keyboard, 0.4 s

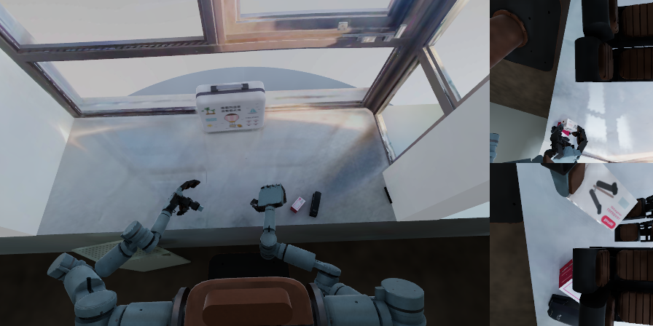R 102 1181 366, 27 92 -29, -47 -14 -87, 54, tips -71 -69 111, -87 -138 119, -60 -142 115, -14 -82 62, 5 -92 53. L -228 1075 337, 83 47 -29, -16 70 69, 147, tips -81 47 121, -118 211 86, -93 223 81, -12 83 62, 8 92 54. Camera 1244, -2 90 44, 100 2 0

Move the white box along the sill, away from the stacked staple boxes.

R> a82 f14 s23 q15 x1 L> x1
